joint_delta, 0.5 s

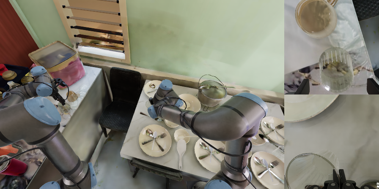R joints -58 -116 -105 -39 96 67, 587 -139 15, 11 16 -98, -55 -82 -19, 4. L joints -60 -112 -94 -64 92 64, 590 580 89, -1 0 -100, -55 -83 0, 88. Camera -42 -29 953, 63 -1 -78, -1 -100 1

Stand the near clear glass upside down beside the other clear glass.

R500500500500500500496 L500509507486500499500
